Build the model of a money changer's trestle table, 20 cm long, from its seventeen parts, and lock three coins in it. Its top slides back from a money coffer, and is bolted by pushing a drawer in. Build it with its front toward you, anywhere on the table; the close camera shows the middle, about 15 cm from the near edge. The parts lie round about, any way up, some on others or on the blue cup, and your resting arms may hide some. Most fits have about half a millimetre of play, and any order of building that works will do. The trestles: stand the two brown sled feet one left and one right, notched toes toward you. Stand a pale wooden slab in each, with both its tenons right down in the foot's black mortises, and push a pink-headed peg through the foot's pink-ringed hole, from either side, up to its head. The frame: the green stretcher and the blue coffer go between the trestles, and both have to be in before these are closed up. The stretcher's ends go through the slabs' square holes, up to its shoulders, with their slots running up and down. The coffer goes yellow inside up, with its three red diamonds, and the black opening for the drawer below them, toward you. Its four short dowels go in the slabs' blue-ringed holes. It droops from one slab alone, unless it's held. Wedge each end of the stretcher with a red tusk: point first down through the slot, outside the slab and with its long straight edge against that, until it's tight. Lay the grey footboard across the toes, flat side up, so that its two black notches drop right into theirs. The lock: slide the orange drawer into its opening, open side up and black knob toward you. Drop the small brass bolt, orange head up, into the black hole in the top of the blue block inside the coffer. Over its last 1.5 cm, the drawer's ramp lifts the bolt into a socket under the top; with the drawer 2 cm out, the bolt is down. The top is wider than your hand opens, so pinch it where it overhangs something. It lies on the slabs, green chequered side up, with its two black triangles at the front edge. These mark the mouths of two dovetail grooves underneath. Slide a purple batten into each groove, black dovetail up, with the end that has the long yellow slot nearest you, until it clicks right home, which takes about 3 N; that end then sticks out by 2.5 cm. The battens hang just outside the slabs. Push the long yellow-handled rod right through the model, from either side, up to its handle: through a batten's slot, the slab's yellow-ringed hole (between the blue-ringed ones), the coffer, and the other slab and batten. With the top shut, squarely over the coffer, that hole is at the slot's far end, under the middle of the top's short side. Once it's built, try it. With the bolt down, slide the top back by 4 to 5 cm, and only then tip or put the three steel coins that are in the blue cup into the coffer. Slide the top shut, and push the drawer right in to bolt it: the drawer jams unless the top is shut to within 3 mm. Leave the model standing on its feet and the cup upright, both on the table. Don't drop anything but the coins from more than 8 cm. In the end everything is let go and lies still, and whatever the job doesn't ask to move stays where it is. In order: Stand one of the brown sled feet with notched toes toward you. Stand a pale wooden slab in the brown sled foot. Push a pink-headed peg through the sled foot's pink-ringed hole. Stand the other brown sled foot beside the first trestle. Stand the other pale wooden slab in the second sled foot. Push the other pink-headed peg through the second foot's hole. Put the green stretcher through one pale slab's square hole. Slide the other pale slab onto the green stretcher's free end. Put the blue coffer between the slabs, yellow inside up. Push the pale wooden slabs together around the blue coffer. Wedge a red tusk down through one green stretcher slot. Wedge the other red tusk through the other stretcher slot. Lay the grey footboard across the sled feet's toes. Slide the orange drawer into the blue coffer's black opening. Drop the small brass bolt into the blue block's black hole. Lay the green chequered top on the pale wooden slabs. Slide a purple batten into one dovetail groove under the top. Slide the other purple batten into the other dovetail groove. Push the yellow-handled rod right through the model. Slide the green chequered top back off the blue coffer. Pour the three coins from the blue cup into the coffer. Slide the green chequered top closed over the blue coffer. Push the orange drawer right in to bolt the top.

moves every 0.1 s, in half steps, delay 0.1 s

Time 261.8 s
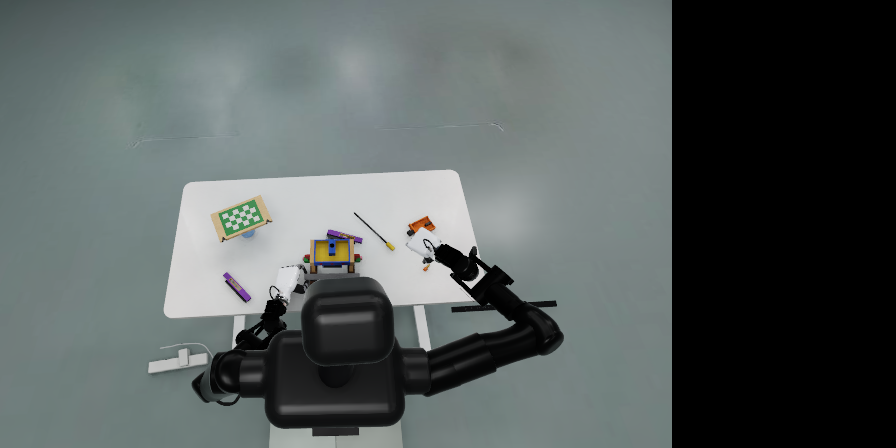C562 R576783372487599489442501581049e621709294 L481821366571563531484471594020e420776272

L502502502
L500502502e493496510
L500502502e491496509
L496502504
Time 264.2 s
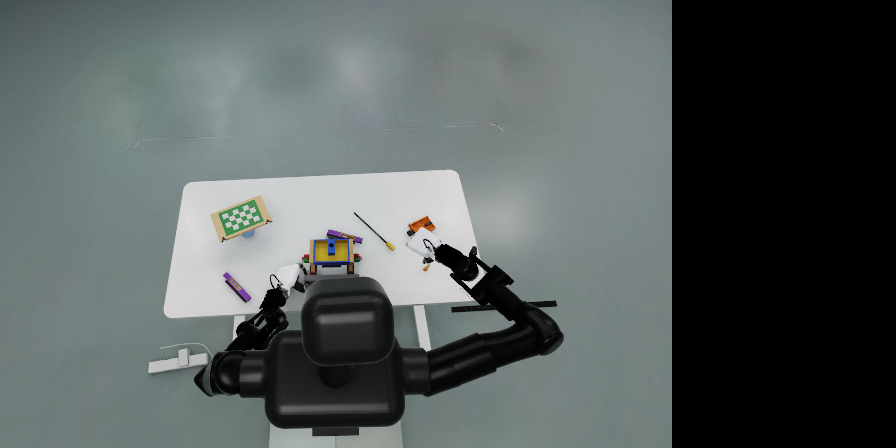C562 R576783372487599489442501581049e621709294 L481823366571569515484495599020e421777276

L502502502
Le512506493
Le512506493
hold
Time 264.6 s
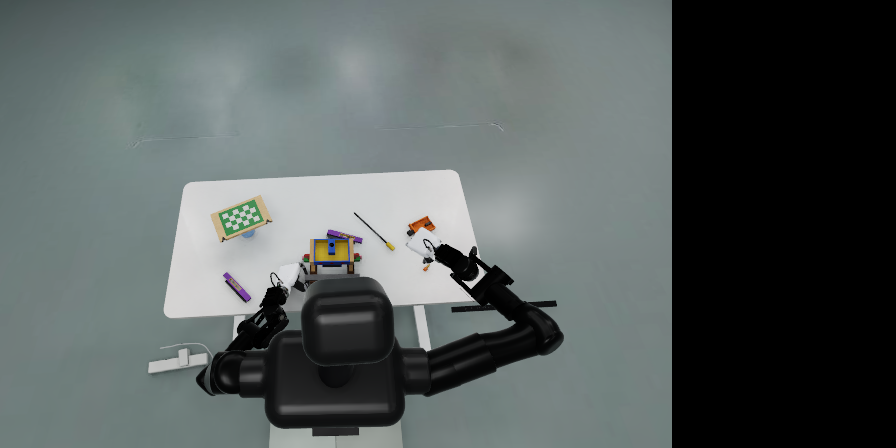C562 R576783372487599489442501581049e621709294 L481823366571569515484495599020e422777277

hold
L500500500
L498500502
L498500502498502500533
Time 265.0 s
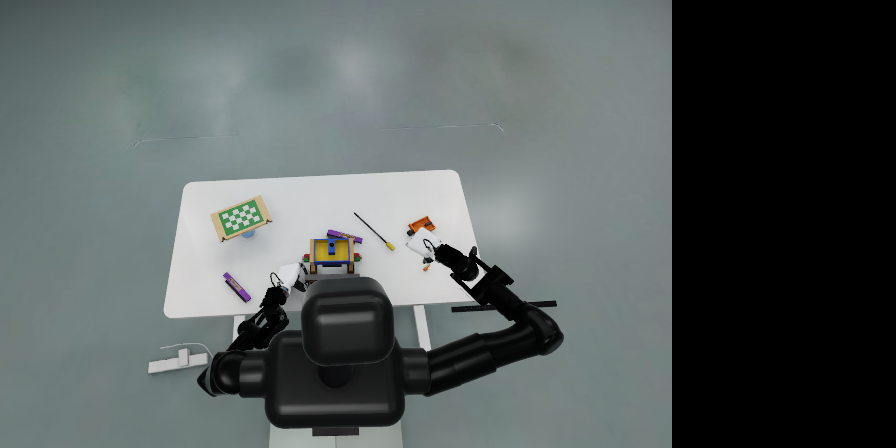C562 R576783372487599489442501581049e621709294 L481823366571569515484495599020e423778276

L500500502498502500533
L500498502500500500521
L498496502500500500505
hold
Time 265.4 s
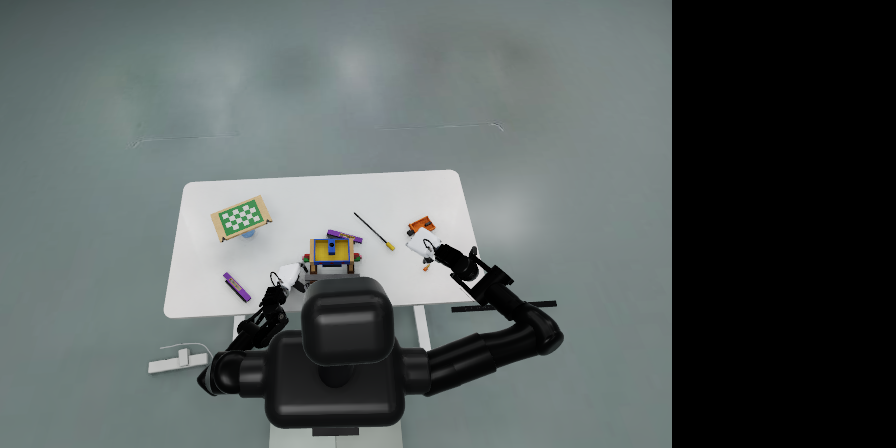C562 R576783372487599489442501581049e621709294 L481823366571569513484497599041e422777277

L498498502
L500496504
L500496504
L500496504
L500498502
L500498502
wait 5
R501514518502504494500 L490490497
R502530536505506488500 L484482493
R497542544505506484495 L475478490
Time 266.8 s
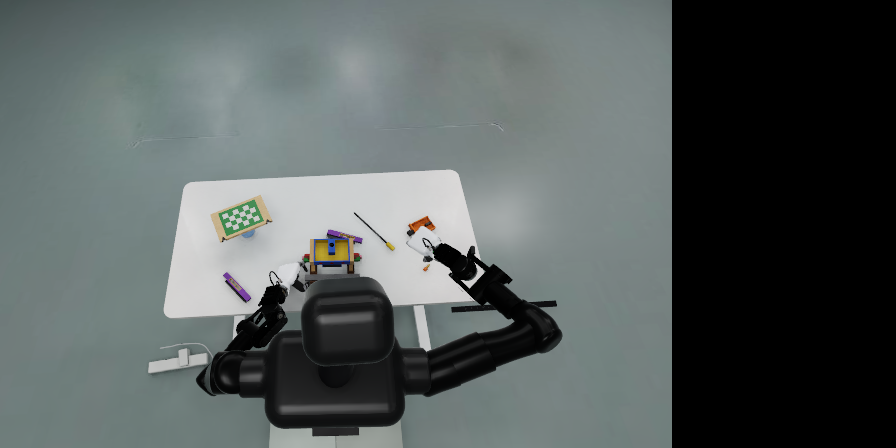C562 R577786376491599492444502583049e619710298 L480821366572568514484496599041e421777276

R497548550505506484495 L471476490
R495546546503504486500 L470478492e496498474
R495546546505504484494 L482490493e510504475
R495548552507504484494 L501502490
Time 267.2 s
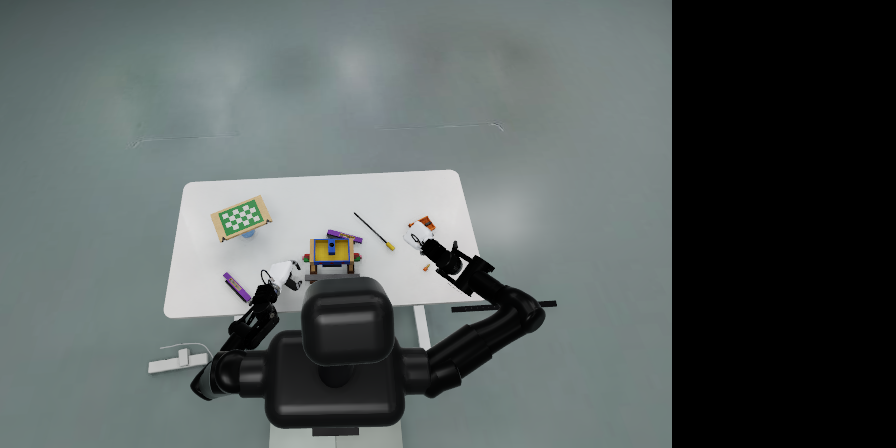C562 R578794386502600497449504586047e614714309 L475817365571569514484496599041e419776273

R495546548505502486500 L502504494
R495546548507502486500
R497548552509502487500
R495548546507502488495 Le517506489
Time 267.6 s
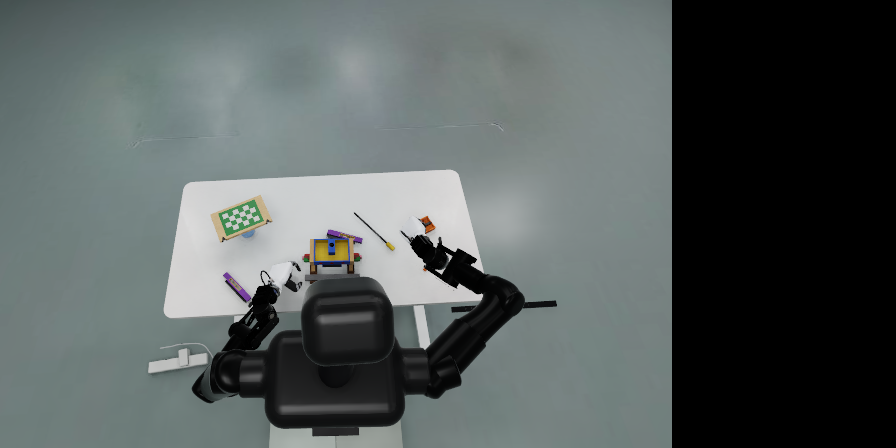C562 R578804397513599503452504587044e608721318 L475817365571569514484497599041e421777272

R495544544507502490495 Le519508487
R493540542509502491500 L506502494
R496534534506502492500 L504502496
R494530526504500494500
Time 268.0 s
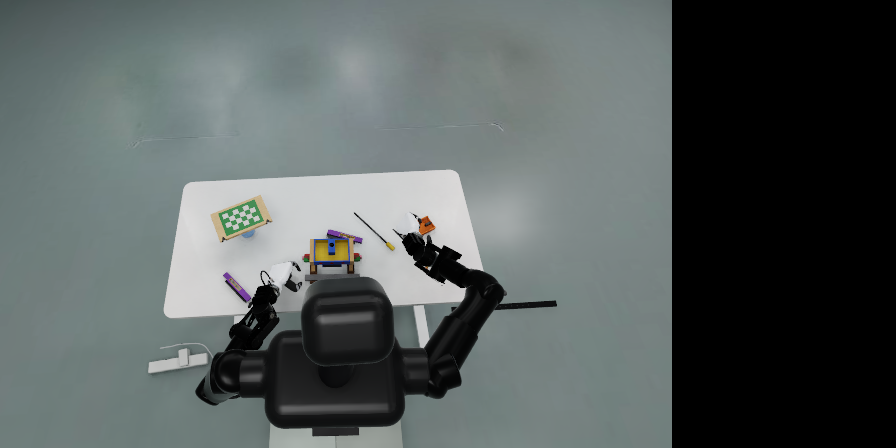C562 R578811405519598508454502589039e601727324 L475817365571569514484496599041e422778271

R497520520
R495516514502500498500
R497514514502500498500
R495514512502500498500
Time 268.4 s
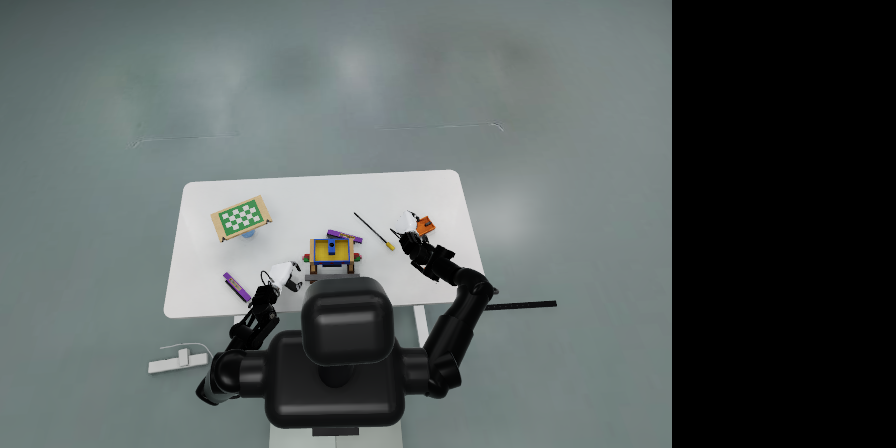C562 R578814409521597510454501589039e597731327 L475817364571569514484497599041e423778271

R495512510
R496510508502500498500
R498508508
R496510508500498498500
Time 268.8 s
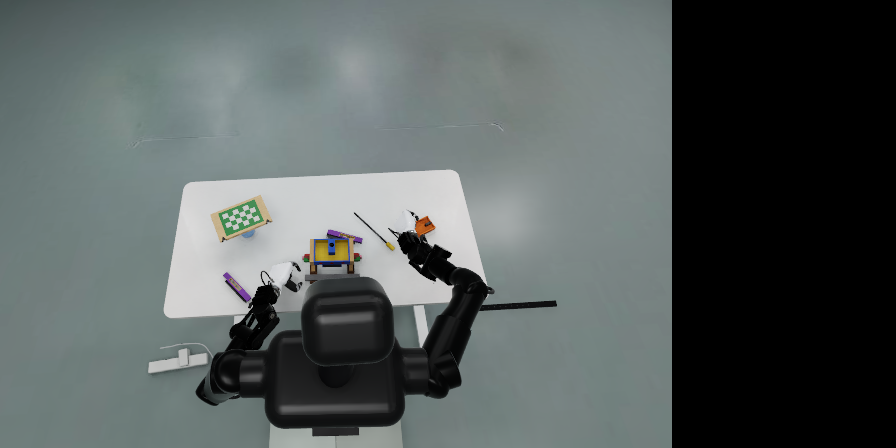C562 R578816411523597511455500589039e595733328 L475817364571569514484497599041e423778271

R498510508500498498500
R496506504
R496504502
R496502500
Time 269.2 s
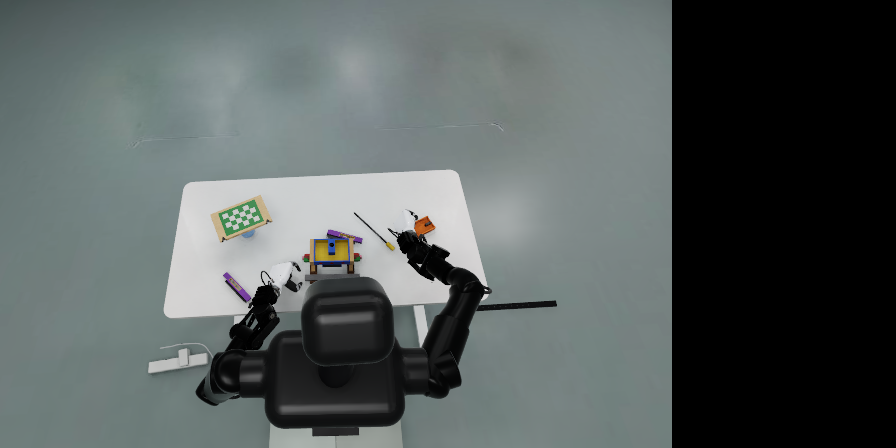C562 R578817412524596512454500589039e594735328 L475817364571569514484497599041e423778271

hold
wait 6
R500510500
R502516502
R506518502
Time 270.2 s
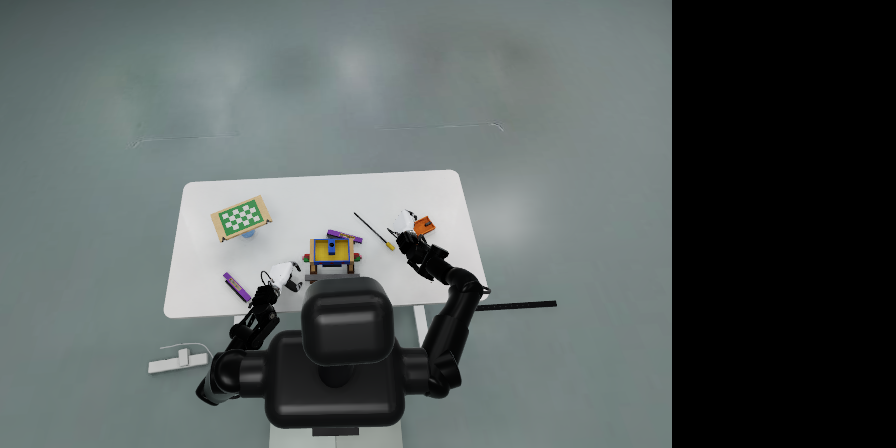C562 R578819412523597512454500589039e593736328 L475817364571569514484497599041e423778271

R504510502
R504510500
R504512502
R504514500
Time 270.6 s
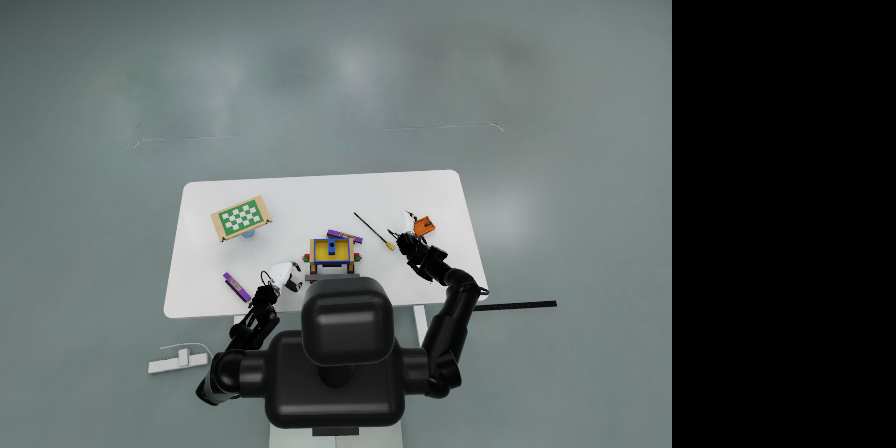C562 R579821413523597512454500589039e592738328 L475817364571569514484497599041e423778271

R504514502
R504508502502502500463
R502504500502502498463
R502500500500502500486
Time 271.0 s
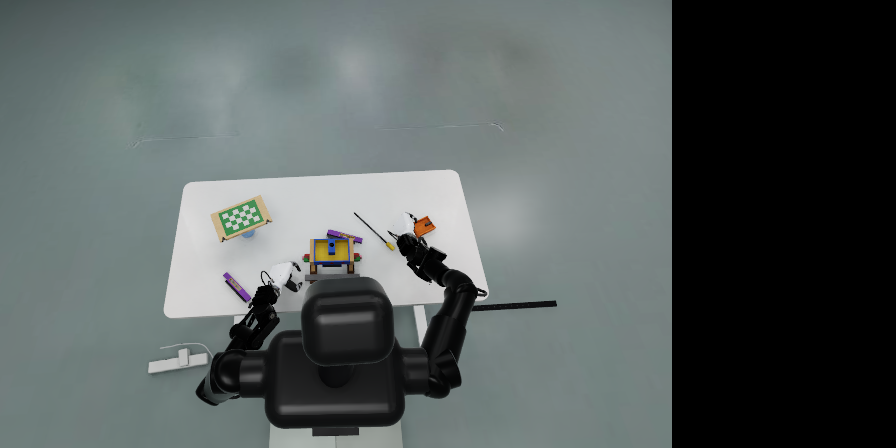C562 R579823413524596512454500589019e591739329 L475817364571569514484497599041e422777271

R500500500500500500486
R500500500500500500486
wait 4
R500486500 L494484504504508504500
R498472500 L490470507507516508500
R488444495502492496490 L483450515511524511500
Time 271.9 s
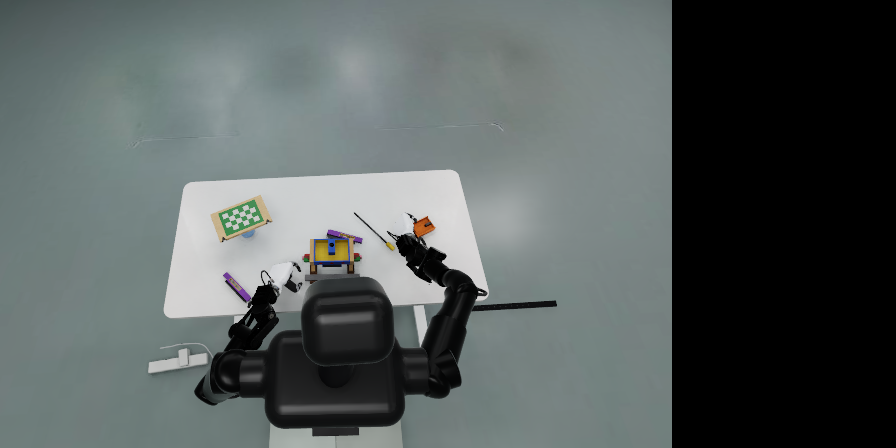C562 R579821412524596511454501589019e593736328 L475815364570570511490494599041e420776272

R477424489504486492490 L479442517511530515500
R458418473504478496490 L477438519513532517500
R442422462502472500490 L479438521515532517500
R446438461500476500490 L483448519513528515500
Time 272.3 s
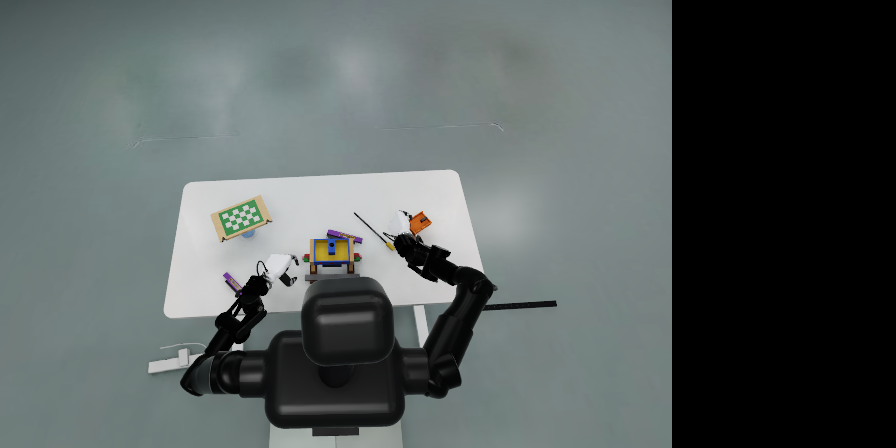C562 R569807406524596516441501581018e598727326 L472804366564576501514487598042e411771278

R452450463498480502490 L487456517511524513500
R454458463496480502490 L489460515509522511500
R454460463498480502490 L489462515509522511500
R454462463498478502490 L491466515509520511500
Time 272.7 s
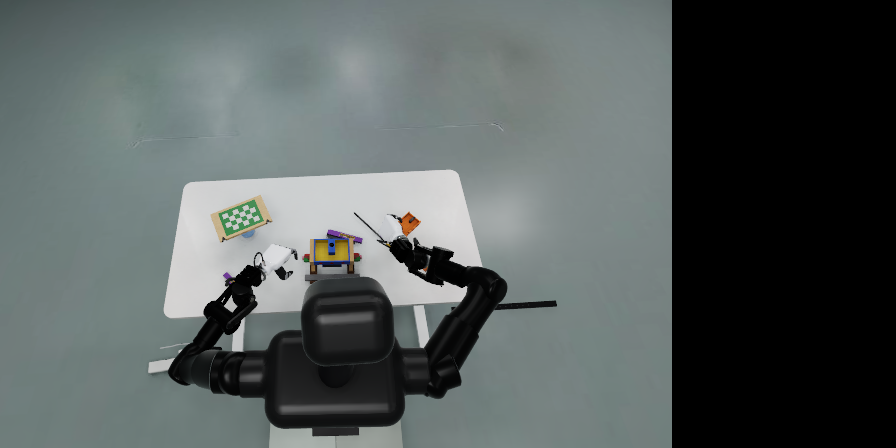C562 R559799398521596518429502571018e602719324 L470796368558581495532483593042e405765284

R454466461498478502490 L493468516509520513500
R473476478500488502490 L495480510505512508500
R471478476500488500490 L497480512508512506496
R460474465498484500490 L501478510507520508500
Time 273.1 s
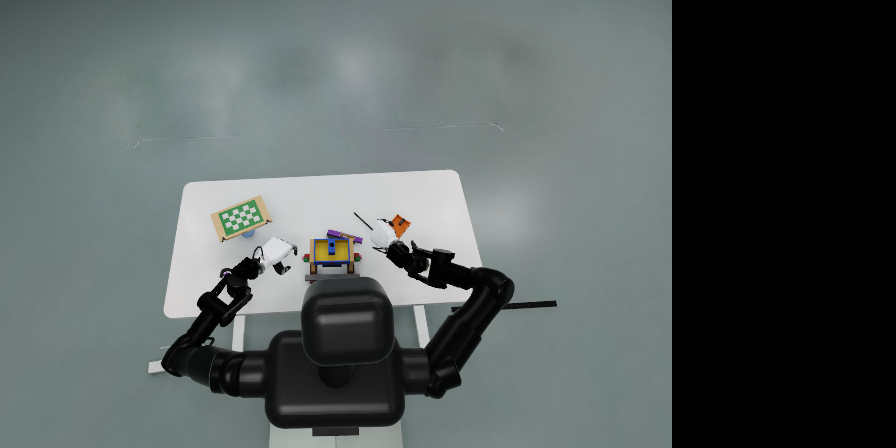C562 R552794392518597518421503562018e603715322 L470792369553585492544481588042e401760289

R451470457498480500490 L501472514509522511500
R473478478500488500490e494474500 L497480514508512506500
R471478476500488500490e492472500 L501482512506512506500
R458474465500482498490 L507482510507518508500
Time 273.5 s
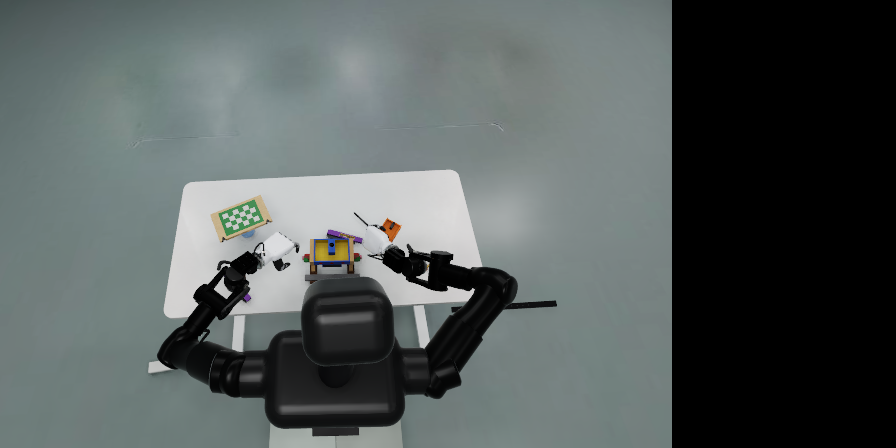C562 R544790385516597519415504553018e603711321 L471789370547588489555480581042e400756294

R447472457498478498490 L509476517509520511500
R469482476498488498490 L503482512506512506500
R468482474500488498490 L505484512508512506500
R458480461500482496490 L511488511507518508500
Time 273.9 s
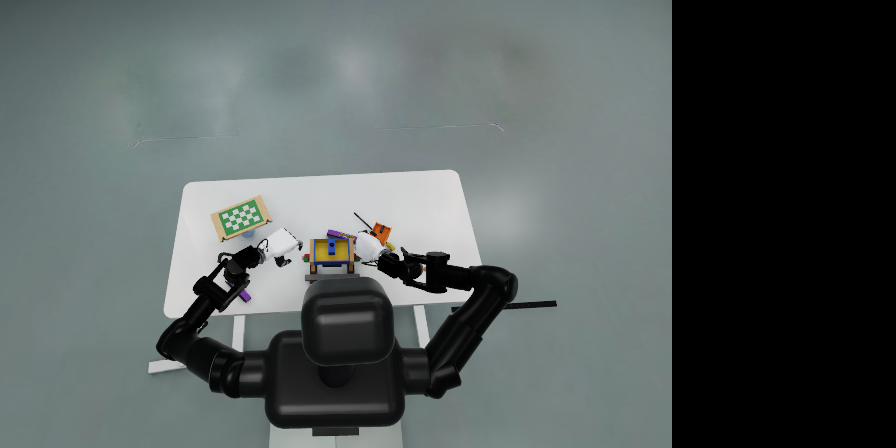C562 R537786378516597519410506543018e601707321 L472787372540591488565481573042e400752299

R447476453498478496490 L517482515509522509500
R449476453498478496490 L519482519511522509500
R447478451500478494490 L523486517511522509500e504462540
R447480451500478494490e469472510 L525486516509522509500e503458542
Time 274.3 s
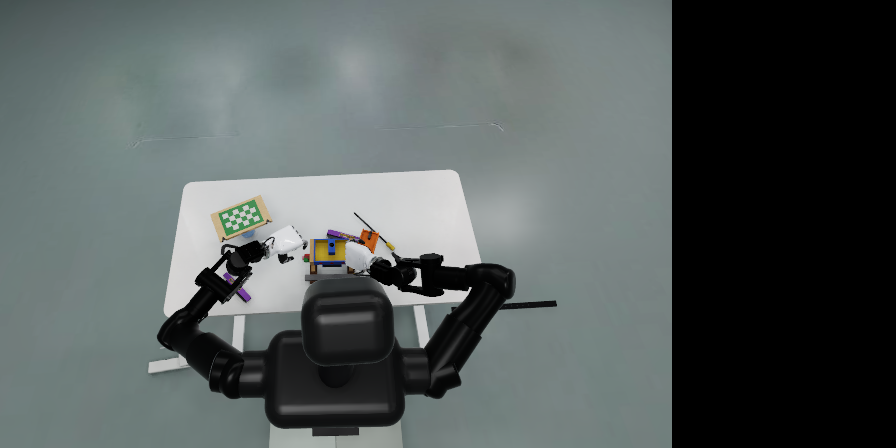C562 R526782367517597520405510529018e598703322 L476786373532594486578482560042e400748304

R468486470500486496490 L509480519508512506500
R470488472500488494490 L513484519508512506500
R459490457498484492490 L523496511507518508500
R445488447498478494490 L533492514509522509500
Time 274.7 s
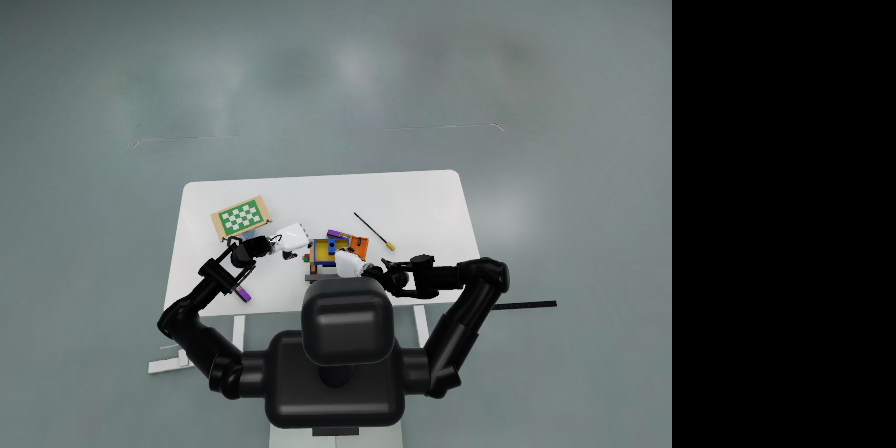C562 R519780359518596521403515518018e593700325 L479785375524596488585485550042e402743311

R449494447498478494490 L537494514511522509500e517460541
R451500445498480492490 L539496516511522509500e519454543
R451504445498480492490 L533484524513522509500
R453520451500482498490 L539490520511524509500
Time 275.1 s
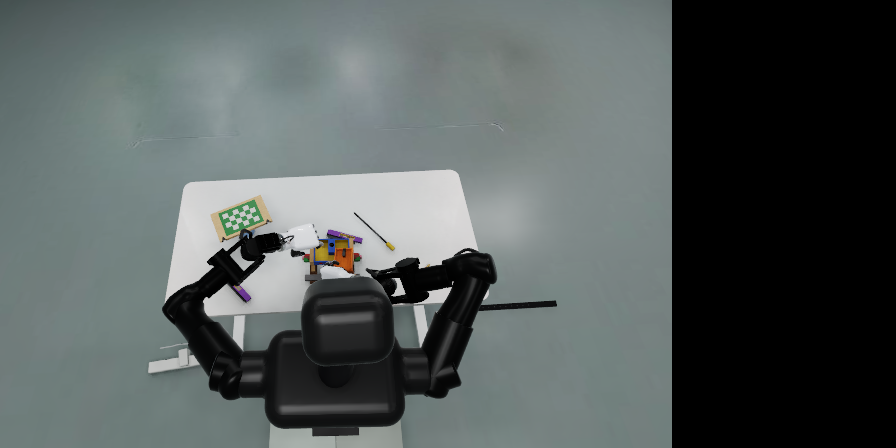C562 R509780348521595522402520504018e585699328 L485786377515598490593489535042e407738318

R459536455502486502490 L547500515509524509500
R467542456500488502490 L545500515508522506500e538466538
R482548471499494510490 L543500513508522506500e536458538
R493552488501500514490 L537490522512518507500
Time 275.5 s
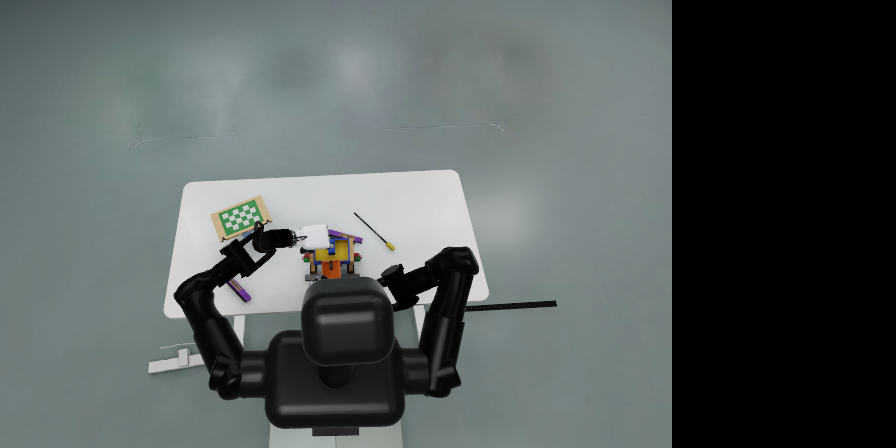C562 R502788341514596526401516496018e579705333 L493789379507599493598494519042e414734325

R500552492499504512490 L535492514510516505500
R498540492499502510490 L530500508506514504500
R500528496500502508490 L520500505504510504500e523470517
R502522502502502508490 L518500505504508502500e519464515
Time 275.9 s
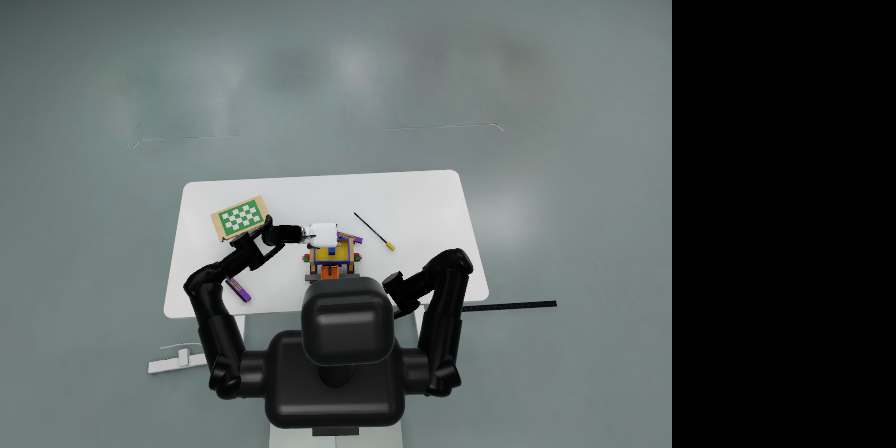C562 R502796340508596526400508498018e579713335 L498791380503600495600498509042e419730329

R502520504502502508490e498512502 L517488513506506500500
R506518504500504506490e496508502 L515490509504506502500
R504514506 L512498503502506502500
R502512506502502504490 L512498505504506500500e515472509
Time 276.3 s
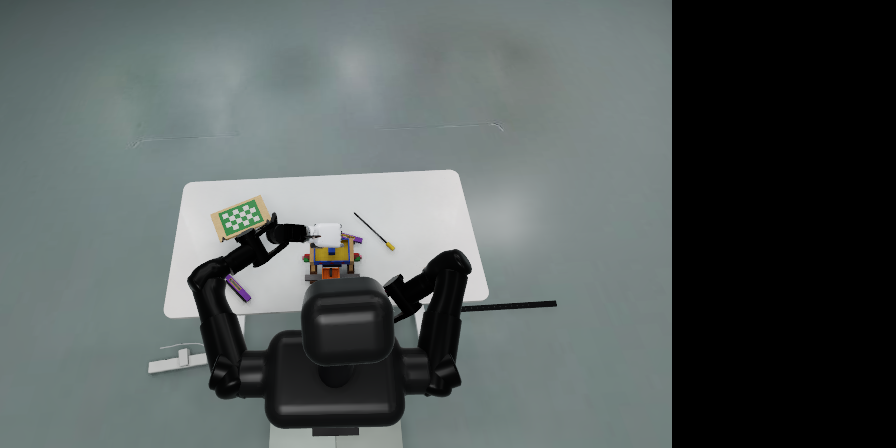C562 R503799340504597526400504499018e579716335 L500790382501600498600499505042e423726332

R500512504 L510500505e515466509
R502512502502502504490 L511486511506504500500
R502510504502502506490 L512490507504504502500
R502506502 L506496502
